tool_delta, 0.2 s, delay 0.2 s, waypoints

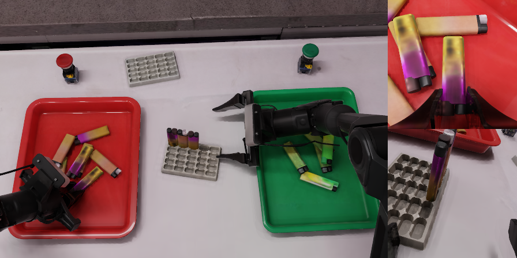R 56 838 391, -88 46 6, -6 -24 97, 100. L -251 856 265, 43 77 47, 73 1 -68, 22. Camera 871, 0 90 43, 100 0 0

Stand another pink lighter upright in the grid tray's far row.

R495498499501497500501 L520503481506501514489
